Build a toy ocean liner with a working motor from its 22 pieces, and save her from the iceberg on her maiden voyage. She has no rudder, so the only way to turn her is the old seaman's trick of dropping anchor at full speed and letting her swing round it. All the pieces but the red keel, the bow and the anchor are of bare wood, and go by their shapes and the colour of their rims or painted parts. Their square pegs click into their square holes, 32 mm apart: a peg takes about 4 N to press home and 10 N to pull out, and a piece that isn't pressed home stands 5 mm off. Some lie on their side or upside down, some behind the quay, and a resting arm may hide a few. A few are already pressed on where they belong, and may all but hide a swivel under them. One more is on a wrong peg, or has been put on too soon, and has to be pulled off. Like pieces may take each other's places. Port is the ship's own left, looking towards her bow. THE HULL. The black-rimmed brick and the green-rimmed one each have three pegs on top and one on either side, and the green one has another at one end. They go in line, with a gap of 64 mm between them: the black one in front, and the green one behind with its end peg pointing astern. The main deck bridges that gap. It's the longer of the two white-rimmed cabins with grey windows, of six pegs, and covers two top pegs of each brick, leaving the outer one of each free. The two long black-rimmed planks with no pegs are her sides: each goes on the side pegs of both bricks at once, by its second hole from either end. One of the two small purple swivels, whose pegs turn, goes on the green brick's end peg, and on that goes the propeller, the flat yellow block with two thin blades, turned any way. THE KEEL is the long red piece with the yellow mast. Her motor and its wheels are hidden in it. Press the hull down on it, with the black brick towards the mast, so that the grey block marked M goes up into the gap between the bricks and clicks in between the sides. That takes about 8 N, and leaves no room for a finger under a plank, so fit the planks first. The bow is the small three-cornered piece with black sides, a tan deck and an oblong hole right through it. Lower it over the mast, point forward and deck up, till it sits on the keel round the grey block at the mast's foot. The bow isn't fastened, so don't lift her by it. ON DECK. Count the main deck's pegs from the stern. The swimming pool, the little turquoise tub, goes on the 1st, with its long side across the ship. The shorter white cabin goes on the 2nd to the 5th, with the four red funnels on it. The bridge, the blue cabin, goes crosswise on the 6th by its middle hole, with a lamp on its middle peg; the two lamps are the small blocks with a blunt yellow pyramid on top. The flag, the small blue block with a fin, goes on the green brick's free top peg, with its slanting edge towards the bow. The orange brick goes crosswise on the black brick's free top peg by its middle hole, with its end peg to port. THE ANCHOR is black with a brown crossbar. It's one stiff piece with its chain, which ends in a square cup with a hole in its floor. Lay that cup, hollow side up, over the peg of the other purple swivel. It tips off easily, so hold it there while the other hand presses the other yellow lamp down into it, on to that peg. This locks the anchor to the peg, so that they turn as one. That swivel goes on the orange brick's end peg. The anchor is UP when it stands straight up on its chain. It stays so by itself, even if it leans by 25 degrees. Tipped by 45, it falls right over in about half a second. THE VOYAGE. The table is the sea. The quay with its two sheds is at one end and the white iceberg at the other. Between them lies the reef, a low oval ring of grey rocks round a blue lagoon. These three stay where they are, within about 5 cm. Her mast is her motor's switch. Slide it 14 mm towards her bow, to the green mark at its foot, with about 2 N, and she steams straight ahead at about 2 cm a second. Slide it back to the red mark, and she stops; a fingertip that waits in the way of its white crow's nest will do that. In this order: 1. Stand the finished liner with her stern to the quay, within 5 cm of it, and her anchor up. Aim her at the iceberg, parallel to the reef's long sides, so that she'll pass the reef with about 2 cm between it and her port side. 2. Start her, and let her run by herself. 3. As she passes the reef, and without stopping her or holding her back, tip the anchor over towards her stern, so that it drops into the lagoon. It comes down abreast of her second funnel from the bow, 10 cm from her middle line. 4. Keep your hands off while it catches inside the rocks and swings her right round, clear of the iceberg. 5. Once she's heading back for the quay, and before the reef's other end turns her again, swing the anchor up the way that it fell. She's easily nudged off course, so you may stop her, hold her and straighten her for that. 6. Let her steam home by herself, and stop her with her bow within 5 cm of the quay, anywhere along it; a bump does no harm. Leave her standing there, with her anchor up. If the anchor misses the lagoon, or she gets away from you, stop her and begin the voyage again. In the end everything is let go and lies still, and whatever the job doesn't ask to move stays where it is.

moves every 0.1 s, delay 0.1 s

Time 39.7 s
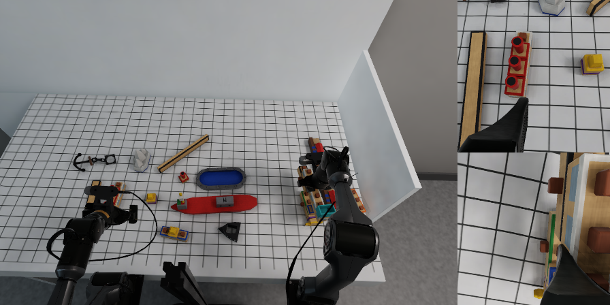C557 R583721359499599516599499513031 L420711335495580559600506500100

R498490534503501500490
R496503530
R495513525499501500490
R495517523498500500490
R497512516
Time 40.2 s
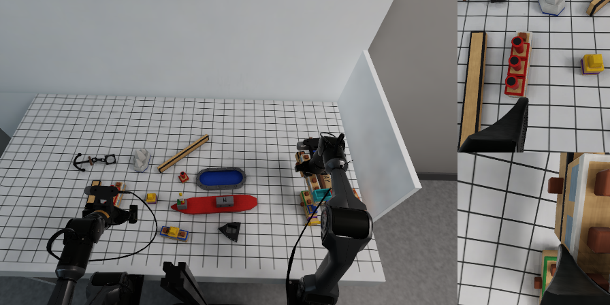C557 R582723371498599517599500513031 L420711335495580559600506500100

R499510511499500500490
R499510508
R499511507
R499510507500501500490
R499509506
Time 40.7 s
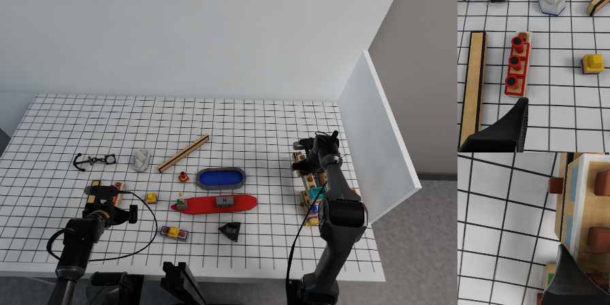C557 R581728374498599514599500514031 L420711335495580559600506500100

R500506504
R500504504
R500505504
R500508503
R500508502
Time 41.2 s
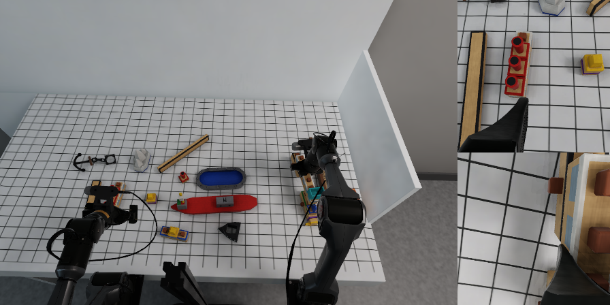C557 R581730375498599514599500513031 L420711335495580559600506500100

R500505501
R500502501
hold
hold
R500503502
R499505503
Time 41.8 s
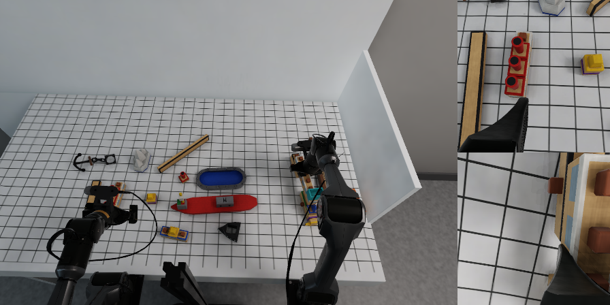C557 R580732375498599514599500513031 L420711335495580559600506500100

R500505503
R500503502
hold
hold
hold
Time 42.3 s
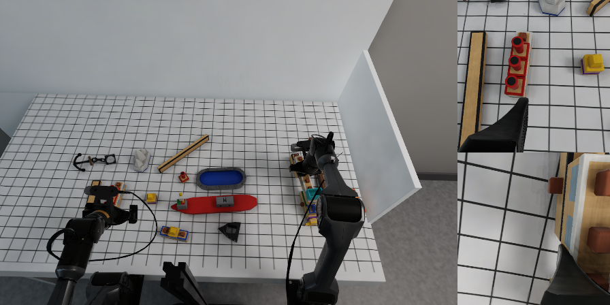C557 R580733375498599515599500513031 L420711335495580559600506500100

R500502500
R501504500
R501506500
R501506500
R501506500
R500507500
R500508499
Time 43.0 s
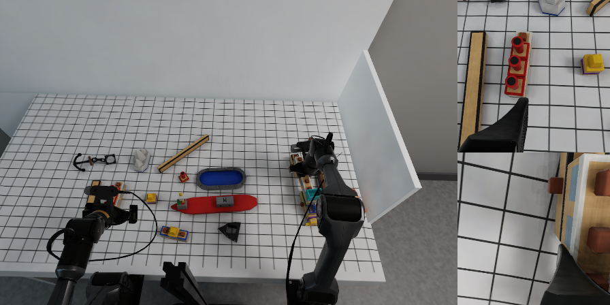C557 R580735376498599515599500513031 L420711335495580559600506500100

R500508499
R500512495496500500490
R499519490493500500490
R499525485491500500490
R499531480489500501490
R499536475486500501490
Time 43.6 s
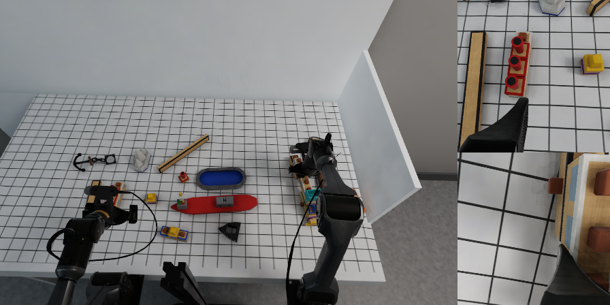C557 R580736376498599514599500513031 L420711335495580559600506500100

R498541470484500501490
R498546466482500501490
R498550462480500502490
R498555457477501502490
R498559452475501502490
R497555454477500502490
R498554455477500502490
R498554455477500502490
R498554455477500502490
R497554455477500502490
R498548461480501502490
R498542467483501501490
R499531475487500501490
R499523481490500501490
R500519485492501501490
R500522484491500501490
R500519486492500501490
R500514489494500501490
R500511491495501500490
R500509493496501500490
R500507494497500500490
R500505495
R500503497498500500490
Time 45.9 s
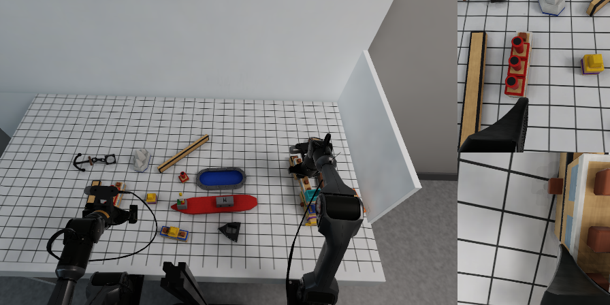C557 R580736375498599514599500513031 L420711335495580559600506500100

R500501498499500500490
R501500500
hold
hold
hold
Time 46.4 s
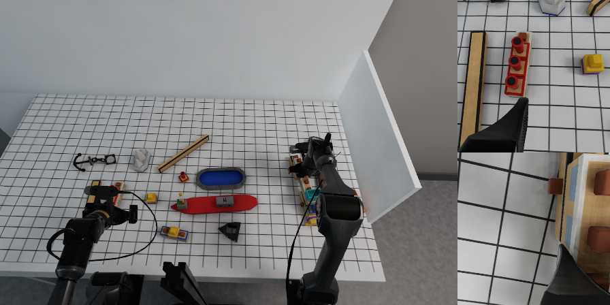C557 R580736375498599514599500513031 L420711335495580559600506500100

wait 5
R500503499
R500504499
R500513493497500501490
R500522487493500501490
R499529480490501501490
R499536474487501501490
R499543468484501501490
R498549463481500502490
R498555456478500502490
R498560450475500502490
